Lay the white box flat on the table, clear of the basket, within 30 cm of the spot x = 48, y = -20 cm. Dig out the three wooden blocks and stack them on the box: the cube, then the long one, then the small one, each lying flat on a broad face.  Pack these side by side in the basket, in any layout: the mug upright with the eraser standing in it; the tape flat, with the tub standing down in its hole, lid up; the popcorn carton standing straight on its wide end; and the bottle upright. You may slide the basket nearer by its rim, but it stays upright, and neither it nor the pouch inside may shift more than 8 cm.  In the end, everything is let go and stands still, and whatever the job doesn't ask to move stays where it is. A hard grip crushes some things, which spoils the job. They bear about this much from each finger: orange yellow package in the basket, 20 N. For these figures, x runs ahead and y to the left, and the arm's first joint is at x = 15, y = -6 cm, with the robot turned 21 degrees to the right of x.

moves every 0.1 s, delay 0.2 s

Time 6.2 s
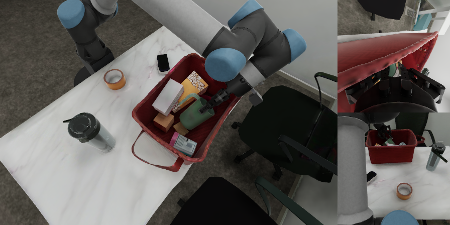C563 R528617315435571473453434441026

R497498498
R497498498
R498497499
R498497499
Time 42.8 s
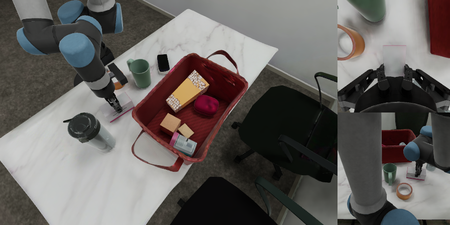C563 R442638331504600497561496421051

hold
hold
R500499499499500500522
R500500499499500500522
R500500500499500500522
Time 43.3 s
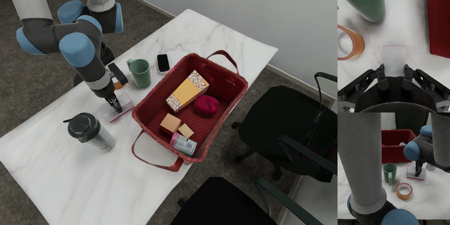C563 R442638330504600497561495421051

R500500500500500500522
R500501501500500500510
hold
hold
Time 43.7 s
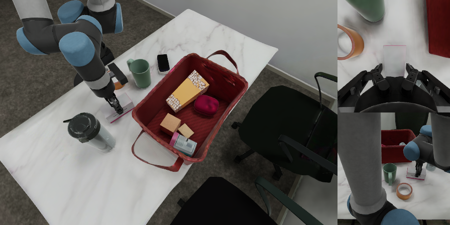C563 R442637330504600496561494421073

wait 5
R500485500
R500470500
R500456500
R500446499
R504440497
R508437496
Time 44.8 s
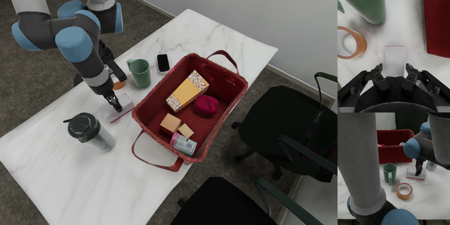C563 R442631331504600497561495421073

R513436495
R517435494
R521434493
R523434492
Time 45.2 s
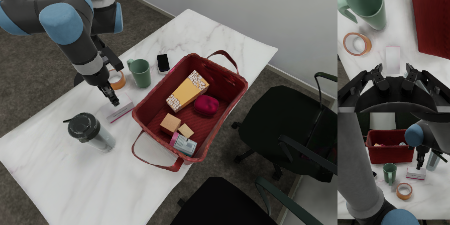C563 R444617330504600497561495421073

R525434491
R526434490
R528434490
R529434490
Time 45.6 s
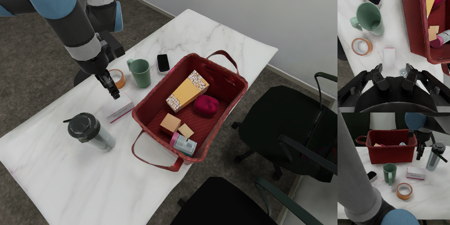C563 R450600328504600497561495421073

R530434490
R531434490
R531435489
R532435489
